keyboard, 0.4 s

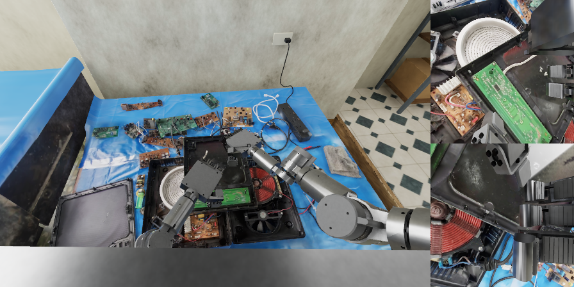R 73 730 500, -9 99 -11, 1 -11 -99, 0, tips -61 -84 119, -59 -90 114, -32 -96 99, -6 -90 64. L -24 690 336, -1 100 -6, 2 6 100, 89, tips -60 65 141, -78 164 130, -56 190 129, -11 105 33. Base. Camera 848, -1 78 62, 100 1 0

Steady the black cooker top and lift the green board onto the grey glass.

R> f9 L> d3 f14 w1 z3
